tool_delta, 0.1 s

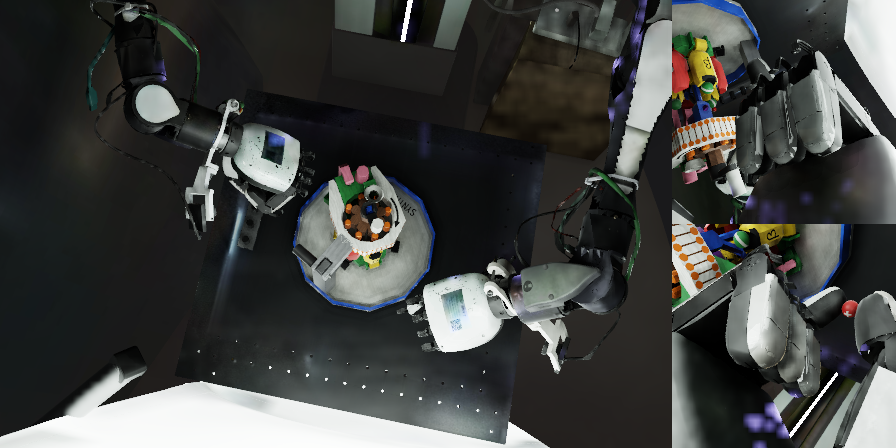R -108 1070 333, -2 100 0, -98 -2 20, 8, tips 20 88 70, 20 54 74, 16 74 8, 35 72 0, 52 73 -14. L 170 1031 163, -11 81 57, -88 18 -44, 89, tips 29 -127 71, 26 -12 75, 20 -72 11, 36 -69 -3, 50 -67 -14. Camera 1182, 0 97 25, 100 0 0

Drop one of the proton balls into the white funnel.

R512475448509523490492r500500500 L500500500500500500506t500501500i500499500m500500500
